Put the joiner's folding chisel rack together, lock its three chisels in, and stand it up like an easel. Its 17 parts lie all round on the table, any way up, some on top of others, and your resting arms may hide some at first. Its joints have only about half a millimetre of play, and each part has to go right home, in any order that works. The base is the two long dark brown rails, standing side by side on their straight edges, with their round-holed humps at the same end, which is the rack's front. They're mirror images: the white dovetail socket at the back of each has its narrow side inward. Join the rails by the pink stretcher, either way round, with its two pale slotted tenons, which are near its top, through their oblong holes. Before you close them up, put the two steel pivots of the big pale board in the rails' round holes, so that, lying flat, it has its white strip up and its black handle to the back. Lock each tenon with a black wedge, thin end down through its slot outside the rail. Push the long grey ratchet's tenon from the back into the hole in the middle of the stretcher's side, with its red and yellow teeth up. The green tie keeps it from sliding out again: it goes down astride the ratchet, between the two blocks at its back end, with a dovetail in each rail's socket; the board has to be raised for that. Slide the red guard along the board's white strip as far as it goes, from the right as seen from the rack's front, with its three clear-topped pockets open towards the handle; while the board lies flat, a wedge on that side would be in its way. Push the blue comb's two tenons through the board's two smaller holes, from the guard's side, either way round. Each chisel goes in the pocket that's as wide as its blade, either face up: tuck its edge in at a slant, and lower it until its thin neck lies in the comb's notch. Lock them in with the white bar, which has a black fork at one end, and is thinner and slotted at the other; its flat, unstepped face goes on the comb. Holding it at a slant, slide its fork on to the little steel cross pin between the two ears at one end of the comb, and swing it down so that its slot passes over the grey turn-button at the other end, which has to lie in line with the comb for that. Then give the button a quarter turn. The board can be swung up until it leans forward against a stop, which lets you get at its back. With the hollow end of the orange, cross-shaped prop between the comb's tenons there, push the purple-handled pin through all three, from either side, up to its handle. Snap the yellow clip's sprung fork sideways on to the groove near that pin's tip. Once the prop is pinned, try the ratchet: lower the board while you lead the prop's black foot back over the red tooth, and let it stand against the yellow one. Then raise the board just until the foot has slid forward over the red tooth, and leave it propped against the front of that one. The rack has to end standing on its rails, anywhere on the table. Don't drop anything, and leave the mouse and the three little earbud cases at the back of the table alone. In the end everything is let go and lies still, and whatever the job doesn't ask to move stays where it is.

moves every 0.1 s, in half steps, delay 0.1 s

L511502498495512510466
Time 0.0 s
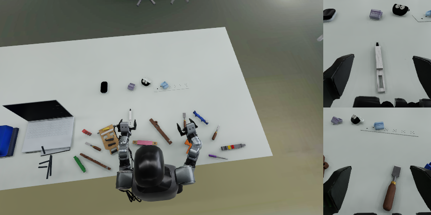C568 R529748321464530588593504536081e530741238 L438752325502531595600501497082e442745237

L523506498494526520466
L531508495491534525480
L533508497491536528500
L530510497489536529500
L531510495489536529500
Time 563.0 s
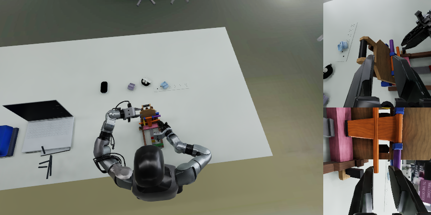C568 R490752321450542576492411545019e552721265 L466719327579554529516528405024e419704268

R504510493 L503506530477484543500
R503510494 L494512522482486531500
R503510494 L491512522485486528500
R503510494 L494510522486486526500
R503510494 L498504524488488528500
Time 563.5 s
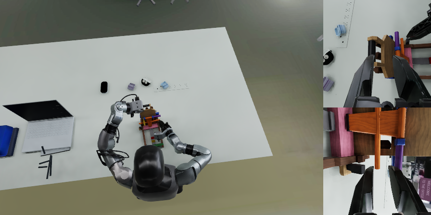C568 R490752320450543575492411545019e552721265 L469717331563573526515522404024e427695276

R503510494 L490508518489488521500
R503510494 L487514515491488520500
R503510494 L492514515494490520500
R503510494 L495514518492492521500
R503506497 L492514518492490521500
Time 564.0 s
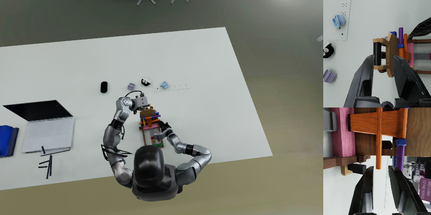C568 R490753320450544575491411546019e552721265 L470717334551583524517518403024e434691280

R504504499 L490512518494490520500
R504504499 L487510512497492514500
R504504499 L488508508498494510500
R501504499 L487506504500496506500
R501504499 L490504504
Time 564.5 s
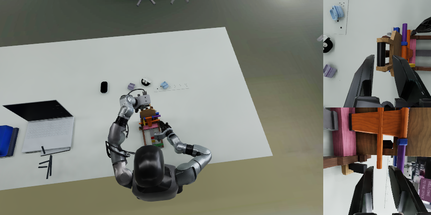C568 R491753320450544575491411546019e552721265 L470719336544587523518517403024e440689281

R501504499 L493502504
R501504499 L493504504
R501504499 L493504504
R501504499 L493504504
L494504503
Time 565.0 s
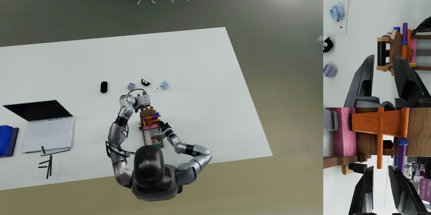C568 R491753320450544575491412546019e552721265 L470719336544587523518517403024e440689281

L494504503
L494504503
L494504503
L494504503
L494504503
L494502503
L494502503
R497504508 L498514507
R494508517500500503500 L501522510500496503500
